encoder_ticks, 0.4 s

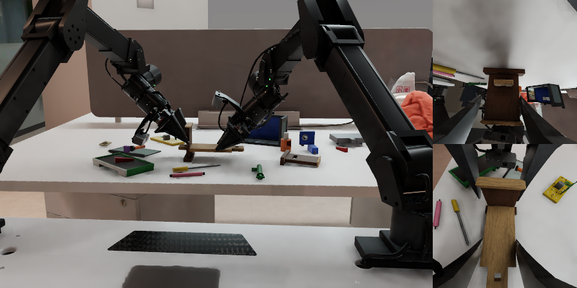R joints 19 141 118 -47 -43 -65, 472 -22 39, 0 72 -70, 100 1 1, 55. L joints -12 136 115 -54 42 -111, 466 67 61, 0 -71 -71, 100 2 -2, 67. Camera -474 -85 264, 97 8 -23, 8 -100 0
2259,3652,3385,1515,1561,1307,55,1911,3598,3357,1436,2524,789,67

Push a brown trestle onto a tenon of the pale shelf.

2259,3652,3385,1515,1561,1306,15,1965,3532,3327,1404,2535,960,68
